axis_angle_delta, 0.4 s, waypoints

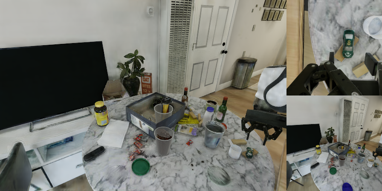R 256 -105 101, -9 4 -100, 99 11 -8, 57. Camera 259 603 592, 66 -61 -45, -69 -72 -3

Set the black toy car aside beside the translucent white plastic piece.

position: 0.2 0.4 -7.0; rotation: -0.46 -0.89 0.00 5.3; gripper: 5.6
